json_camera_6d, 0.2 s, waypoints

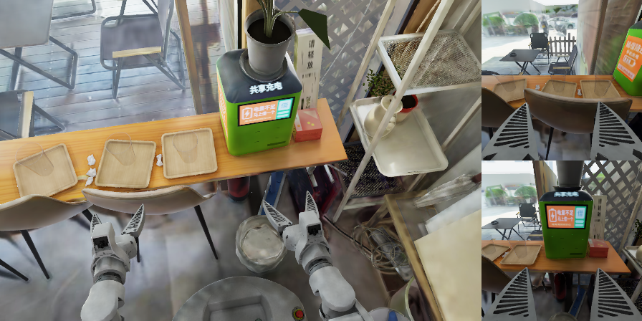R 131 113 1016, -21 -56 80, 97 -18 14, 119. L -340 147 994, -19 -51 84, 98 -18 11, 119. Camera 1182, 0 -48 -88
{"right": {"position": [0.131, 0.113, 1.016], "rotation": [-0.067, -0.812, -0.580, 0.975, -0.178, 0.137], "gripper": 0.119}, "left": {"position": [-0.340, 0.147, 0.994], "rotation": [-0.094, -0.844, -0.529, 0.977, -0.181, 0.114], "gripper": 0.119}}

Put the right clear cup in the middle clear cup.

{"right": {"position": [0.091, 0.076, 1.028], "rotation": [-0.096, -0.813, -0.574, 0.964, -0.219, 0.148], "gripper": 0.119}, "left": {"position": [-0.357, 0.092, 1.020], "rotation": [-0.114, -0.853, -0.510, 0.973, -0.199, 0.115], "gripper": 0.119}}
